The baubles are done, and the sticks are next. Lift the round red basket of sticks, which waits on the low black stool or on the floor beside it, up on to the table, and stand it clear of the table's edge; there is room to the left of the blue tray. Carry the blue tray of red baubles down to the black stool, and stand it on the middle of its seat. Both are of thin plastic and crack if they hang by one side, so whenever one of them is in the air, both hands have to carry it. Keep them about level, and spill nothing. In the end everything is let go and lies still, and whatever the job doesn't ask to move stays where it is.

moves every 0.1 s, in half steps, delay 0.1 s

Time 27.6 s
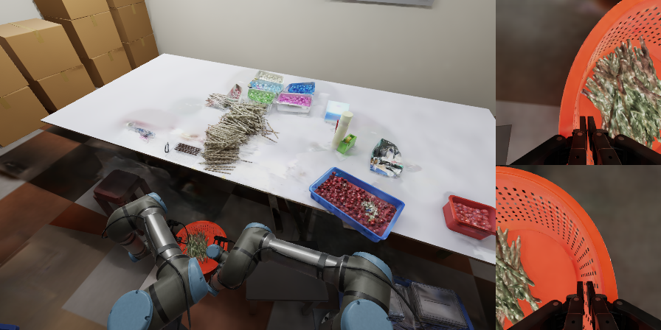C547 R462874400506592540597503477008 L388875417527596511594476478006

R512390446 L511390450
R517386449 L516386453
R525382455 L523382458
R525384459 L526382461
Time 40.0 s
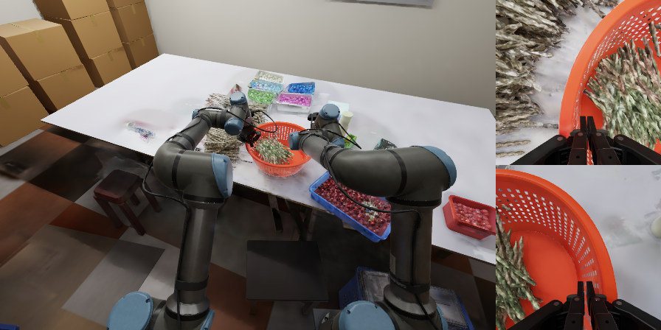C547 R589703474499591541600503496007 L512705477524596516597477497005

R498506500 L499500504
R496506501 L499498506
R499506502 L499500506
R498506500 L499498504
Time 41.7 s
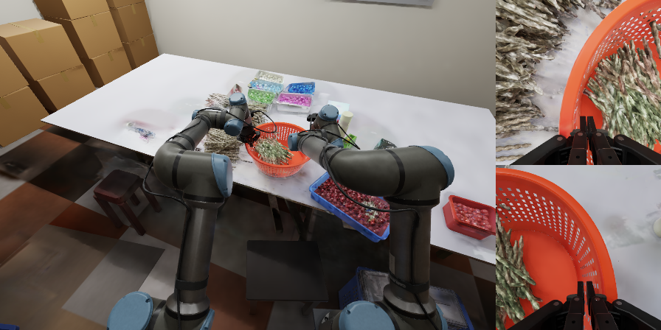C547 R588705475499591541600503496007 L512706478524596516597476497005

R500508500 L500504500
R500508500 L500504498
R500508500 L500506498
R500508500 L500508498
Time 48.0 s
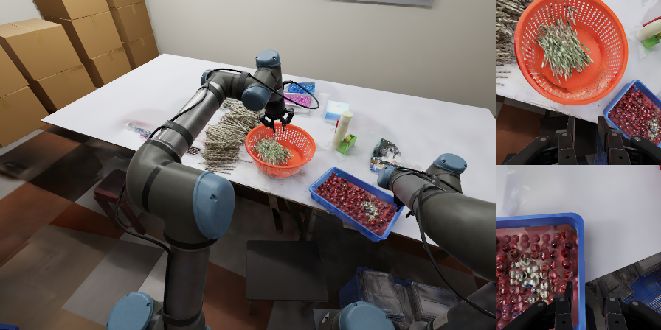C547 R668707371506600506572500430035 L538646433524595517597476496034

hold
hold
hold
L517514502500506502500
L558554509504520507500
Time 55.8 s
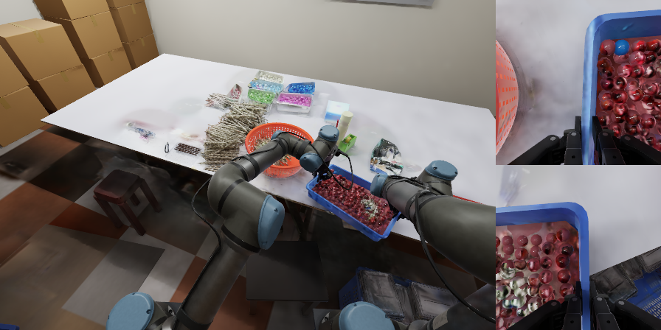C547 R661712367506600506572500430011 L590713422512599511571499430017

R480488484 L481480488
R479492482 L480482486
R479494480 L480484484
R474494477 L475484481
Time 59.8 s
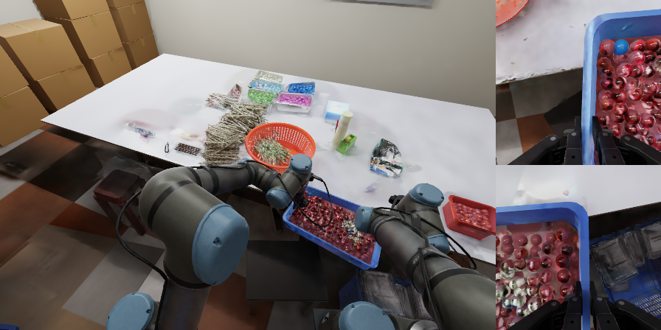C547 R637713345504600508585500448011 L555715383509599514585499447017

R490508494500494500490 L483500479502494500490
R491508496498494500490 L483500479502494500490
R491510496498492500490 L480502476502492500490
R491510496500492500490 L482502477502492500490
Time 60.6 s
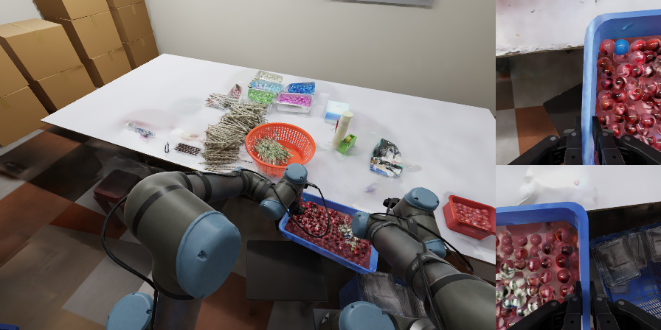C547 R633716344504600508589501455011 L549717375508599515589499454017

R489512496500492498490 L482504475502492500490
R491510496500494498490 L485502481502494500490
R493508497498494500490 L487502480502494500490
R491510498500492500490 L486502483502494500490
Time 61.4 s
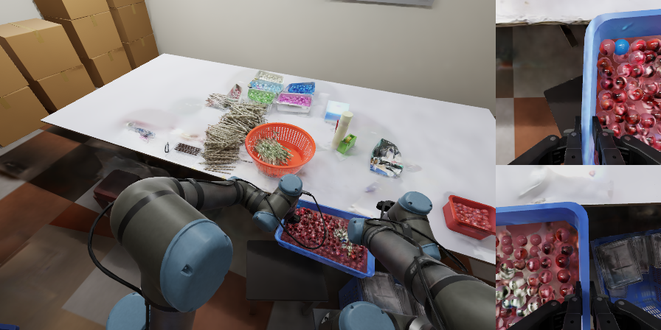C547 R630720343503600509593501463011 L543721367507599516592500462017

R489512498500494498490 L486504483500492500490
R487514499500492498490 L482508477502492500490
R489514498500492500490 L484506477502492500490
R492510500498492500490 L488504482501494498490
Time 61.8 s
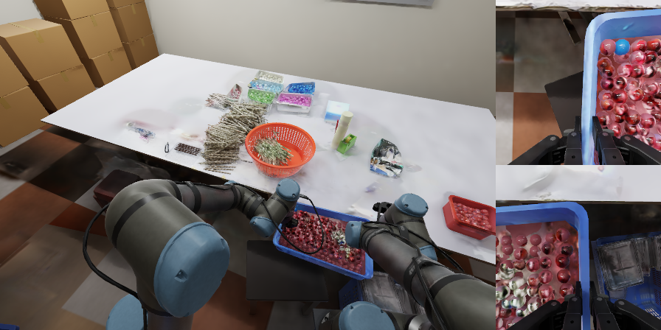C547 R628721343503600509594500467011 L540723363506599516594500466017

R491514498498492500490 L488506482500492500490
R489514498498492500490 L485508481502492500490
R487518499500492500490 L485508479502492500490
R487516499500492500490 L483508479502492500490
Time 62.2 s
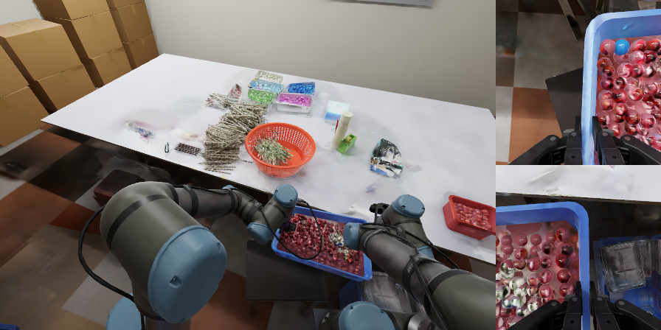C547 R626724343502600509596500471011 L537725359505598517595500470017

R491514498 L491504486
R492514500498494500490 L490506484500494500490
R490516500498494500490 L488510484502494500490
R488520501500492500490 L485514479501492498490
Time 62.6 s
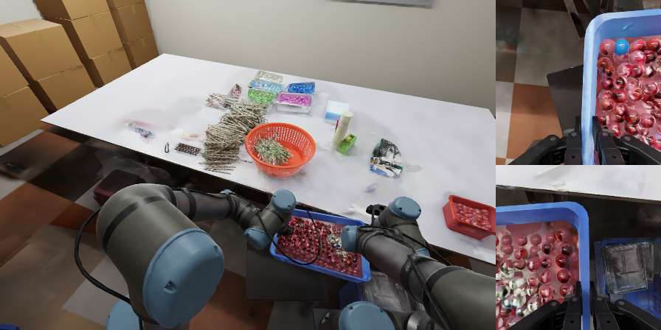C547 R624726343502600508597500475011 L535727355504599516597500474017

R488520501500492500490 L485512479501492498490
R492514500 L491506486500494500490
R492514500498494499490 L491508488500494500490
R490516500500494498490 L489512486500494500490
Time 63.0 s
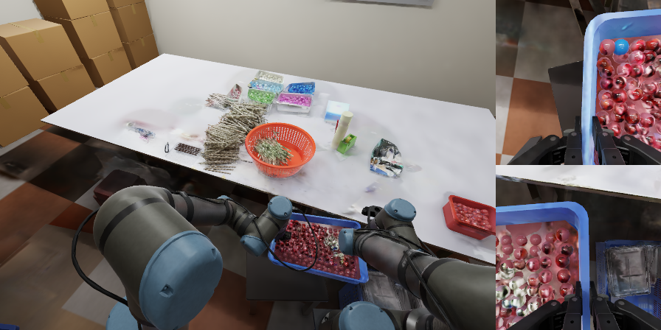C547 R623728343502600509598500479011 L533729352504599517597500478017

R486522503500492500490 L485518481502492500490
R486524503500492500490 L485518481502492500490
R492516502 L491512488502494500490
R492518502498494500490 L491512490500494500490
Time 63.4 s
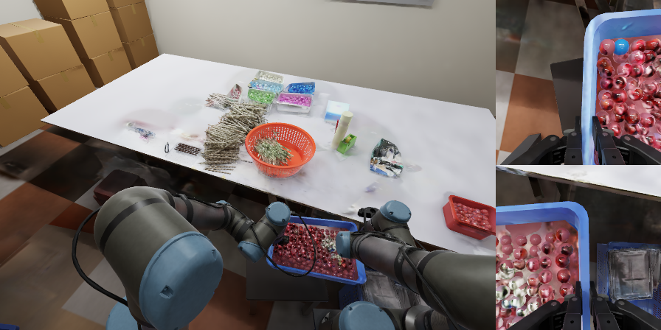C547 R620732344501600509599500484011 L530733349503598517598500482017

R492520502498494500490 L491514488500494500490
R486526503498492500490 L486522483500492500490
R486526503500492498490 L486522483500492500490
R490518502 L491516490500494500490
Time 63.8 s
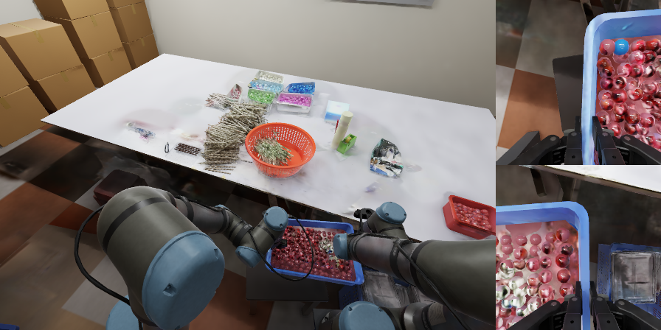C547 R618736345501600509599500488011 L528736346503598517599500486017

R493520504500496500490 L492516492500494500490
R491522504498496500490 L492520492502494500490
R487530507498494500490 L487526487502492500490
R487528505498492500490 L487524487502492500490
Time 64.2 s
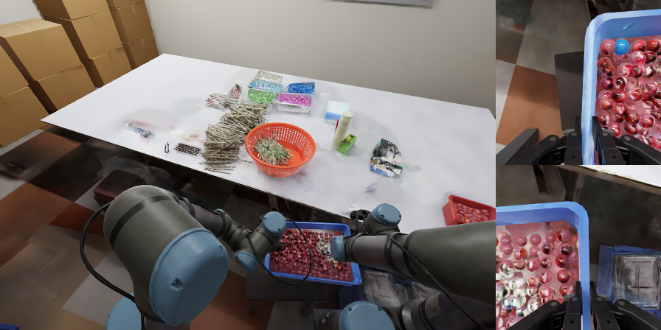C547 R616739346501600509600500491011 L526740344502598518599500490017

R493520504 L492514492
R492520502500496500490 L492516494
R491524504500496498490 L492520494500496500490
R487532507500494498490 L490530490500494500490
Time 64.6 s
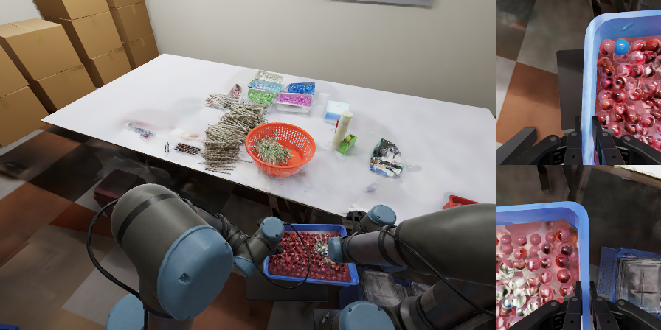C547 R615743347500600509600500494011 L524744342502598518600500493017

R488532509498494500490 L490528492500492500490
R491524504 L493520496
R493524504500496500490 L493518497
R491526506 L491522498500496500490
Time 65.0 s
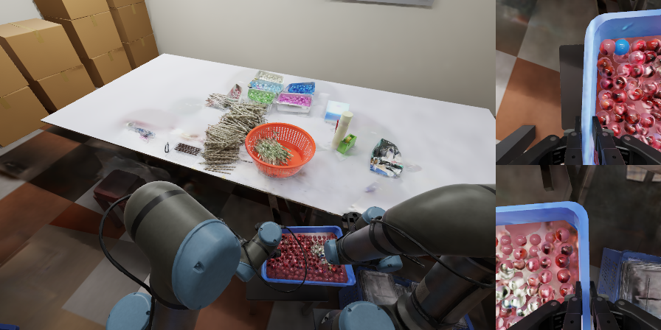C547 R613747348500600509600500497011 L523748341501598518600500496017

R489532507500496498490 L491528496
R489532507498496500490 L491530496
R493524504 L494522499500498500490
R493526506 L492522502
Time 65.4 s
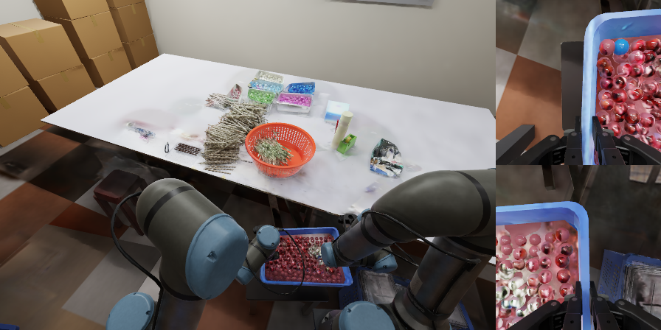C547 R611753349500600509600500499011 L521754340500598517600500498017

R493526506 L493524504500496500490
R491534506500498498490 L490530502
R491532506 L490530502
R493526504 L492522502
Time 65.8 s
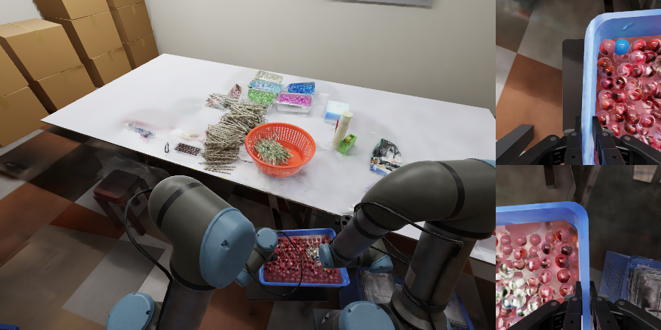C547 R609758351500600509600500501011 L520759340500599517600500499017

R495526503 L495524505
R495528503 L493526506
R493534504 L492530508
R493532504 L491530506
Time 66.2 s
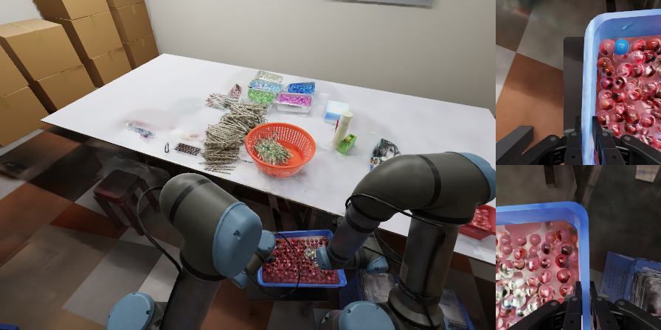C547 R608763351500600509600500501011 L518763341500598517600500499017

R495528503 L493526506
R495528505 L493526506
R495530505 L494526508
R493534506 L494530508
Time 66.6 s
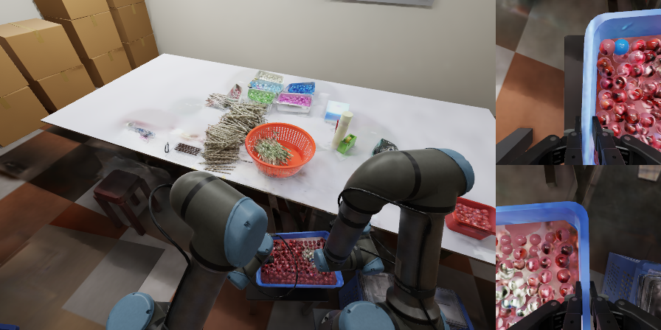C547 R607768352500600509600500501011 L517768342500598517600500499017

R495534505 L494530508
R495530505 L494526508
R495528505 L494526508
R495530505 L494528508
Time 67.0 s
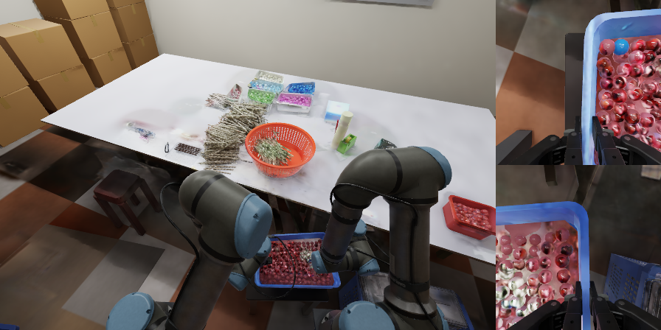C547 R605773353500600509600500501011 L516774343500599517600500499017

R495534505 L494530510
R495534505 L492530510
R495530505 L494528508
R495530503 L494528508
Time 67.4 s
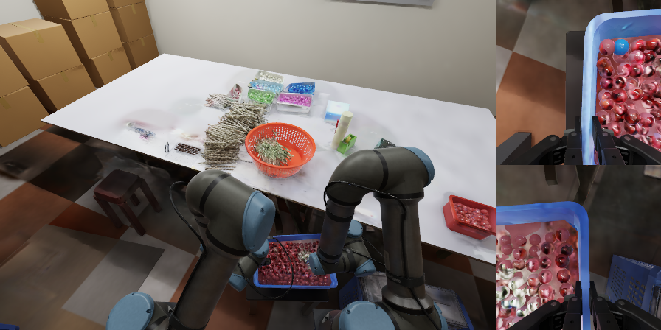C547 R604779355500600509600500501011 L515779344500599517600500499017

R495532503 L491528506
R493532504 L492530508
R493532504 L491528506
R497526503 L493524506
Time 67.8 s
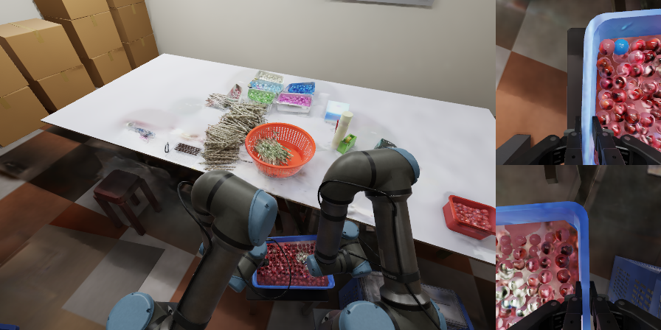C547 R603784355500600509600500501011 L513785345500599517600500499017

R496524501 L493520504
R496522501 L495520505
R496522499 L493520504
R496520501 L495518503
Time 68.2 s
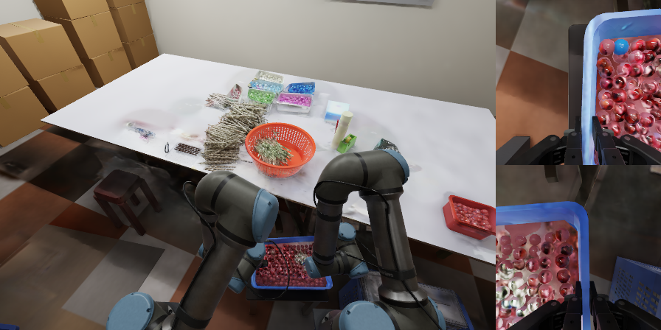C547 R602788356500600509600500501011 L512788345500599517600500499017

R498518499 L495516503
R498518499 L495514503
R498516499 L495512503
R498514500 L497510503
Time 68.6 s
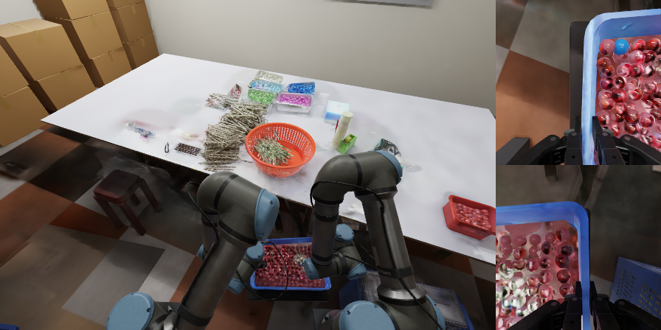C547 R601790356500600509600500501011 L511791345500599517600500499017

R500512500 L499510502
R501512498 L499510502
R501512498 L499508502
R500512498 L499508502
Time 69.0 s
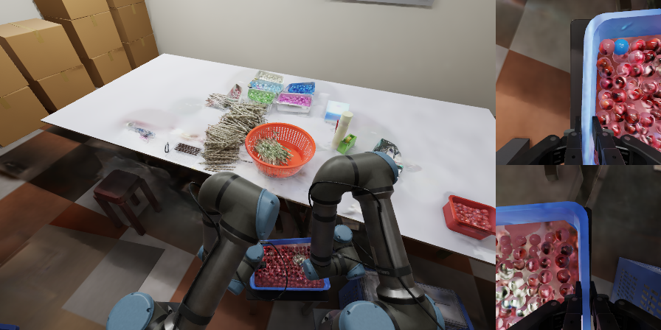C547 R600792356500600509600500501011 L511793345500599517600500499017

R500510498 L499506502
R500508498 L499506502
R502508500 L499506502
R502508500 L499506502
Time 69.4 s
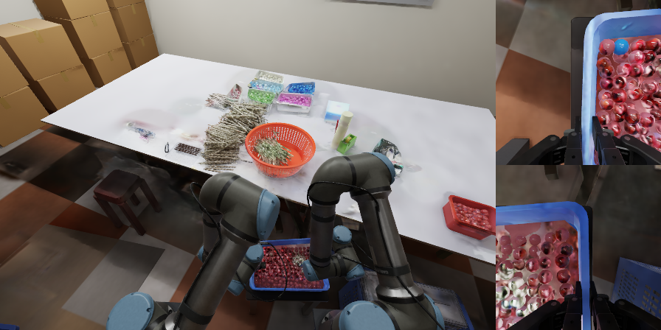C547 R600793356500600509600500501011 L511794345500599517600500499017

R501508498 L499506502
R501508498 L499504502
R501508498 L499504502
R500508498 L499504502
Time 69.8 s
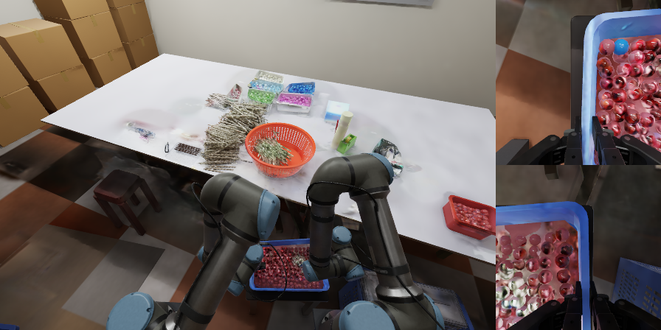C547 R600795356500600509600500501011 L511795345500599517600500499017

R501508498 L499506502
R501508498 L499506502
R502508500 L499506502
R501508498 L499504502
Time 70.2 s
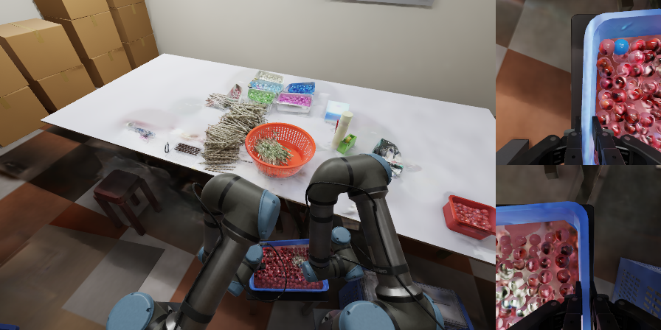C547 R600796356500600509600500501011 L510796345500599517600500499017

R501506498 L499504502
R501504498
hold
hold
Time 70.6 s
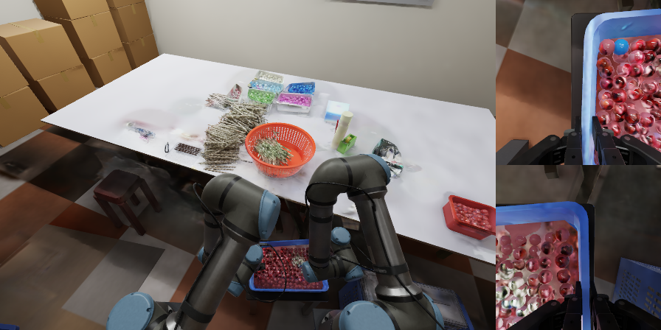C547 R600796356500600509600500501011 L510797345500599517600500499017

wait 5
R502504500
R502506500
R502506500 L499502502
R501506498
R501506498
R503506497 L500502502
R504506499
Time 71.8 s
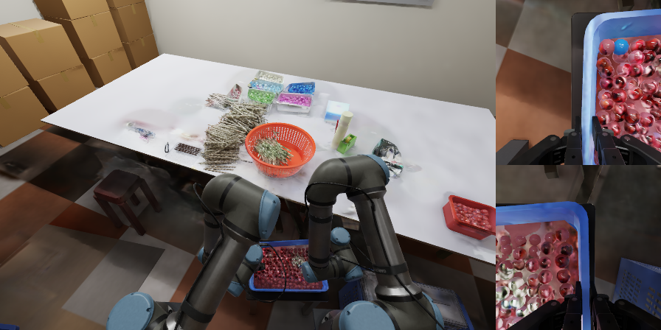C547 R600797356500600509600500501011 L510797345500599517600500499017

R504506499 L500502502
R501506498 L499502502
R501506498
R503506497 L500502502
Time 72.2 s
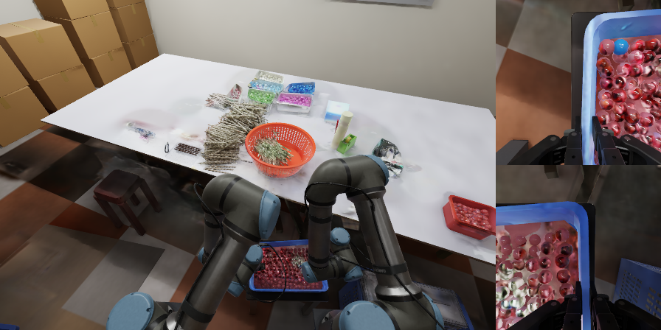C547 R600797356500600509600500501011 L510798345500599517600500499016

R503506497
R500500500 L500500500
hold
R500498500
hold
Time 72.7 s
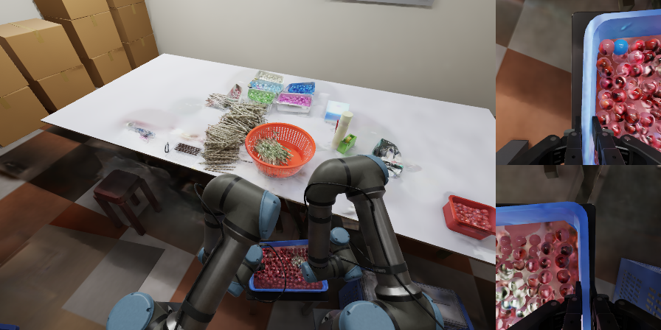C547 R600797356500600509600500501011 L510798345500599517600500499016

hold
hold
hold
R500500498500500500523 L500500500500500500518
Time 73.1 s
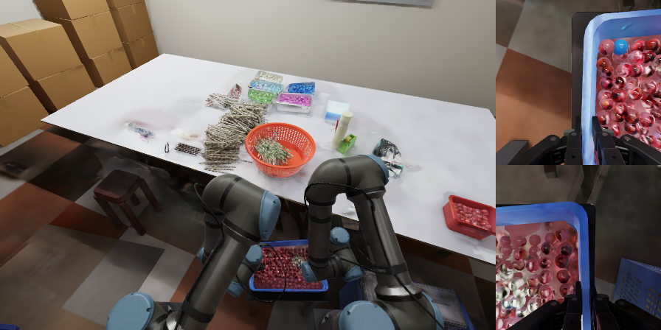C547 R600797356500600509600500500011 L510798345500598517600500499016

R500500498500500500523 L500500500500500500518
R500498498500500502523 L500496500500500500518
R500496498500500502513 L502494500500500500509
R500474498 L501474498
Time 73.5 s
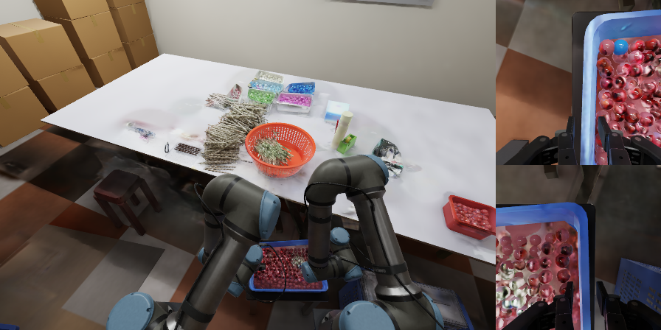C547 R600797356500600509600500500034 L510797345500599517600500499034

R500454498 L501456496
R501434496500500500540 L501434494500500500540
R501428496500500500540 L503426493500500500540
R500420498500500500540 L503420495500500500540
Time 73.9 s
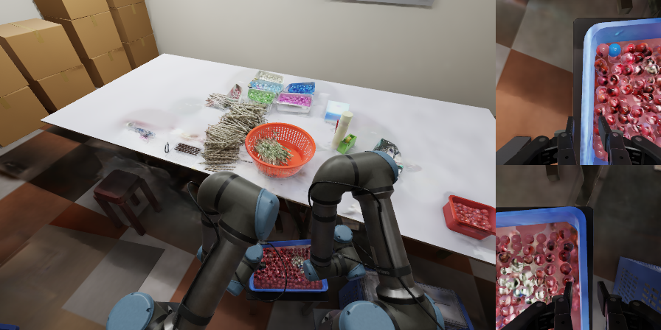C547 R600787355500600509600500500049 L510788344500599517600501499049

R500420500502500500539 L501418498500500498538
R500420500502500500528 L500420500500500498525
R500422500500500500516 L500420500500500498512
R498450500 L502450501
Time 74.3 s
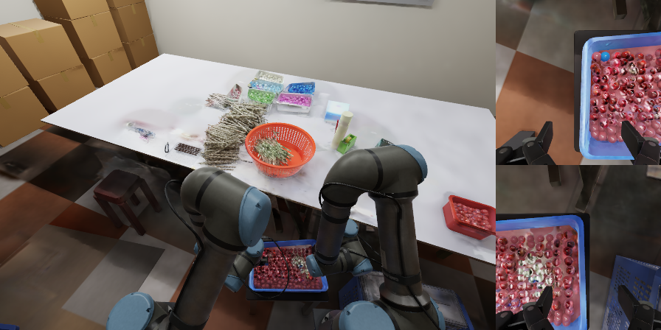C547 R600773355500600509600500500088 L510773343500599517600500499087

R498478500 L502476501
hold
hold
hold
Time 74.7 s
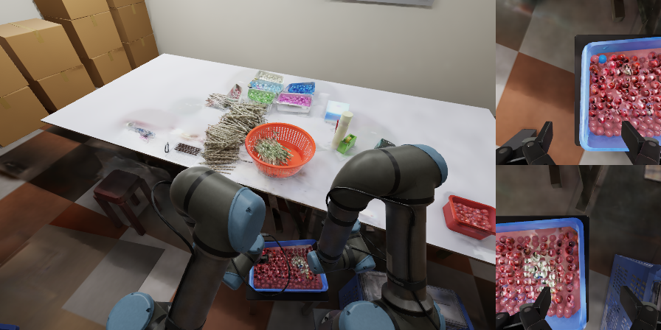C547 R600770355500600509600500500088 L510770343500599517600500499087

hold
hold
hold
hold
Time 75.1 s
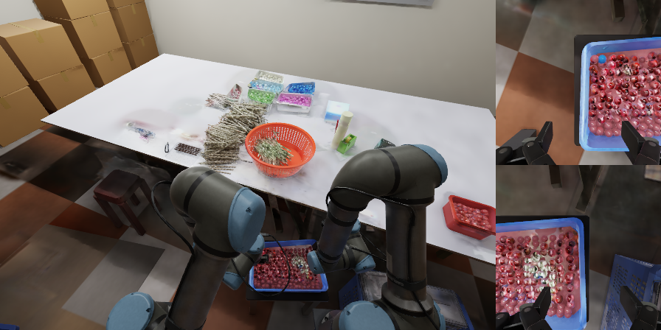C547 R600770355500600509600500500088 L510770343500599517600500499087

hold
hold
hold
hold
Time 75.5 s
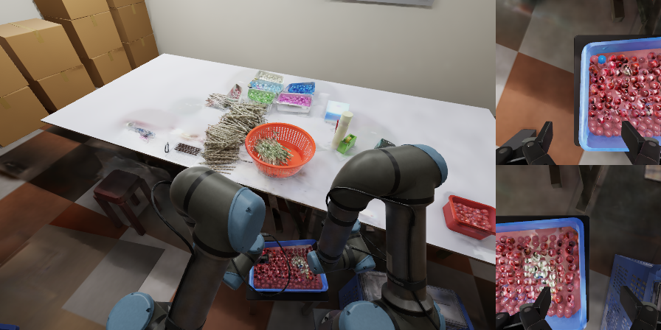C547 R600770355500600509600500500088 L510770343500599517600500499087

hold
hold
hold
hold
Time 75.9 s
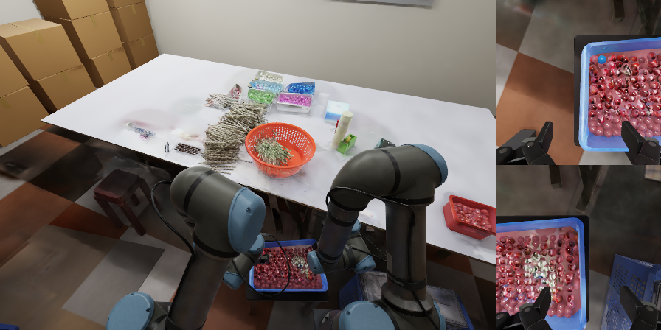C547 R600770355500600509600500500088 L510770343500599517600500499087

done
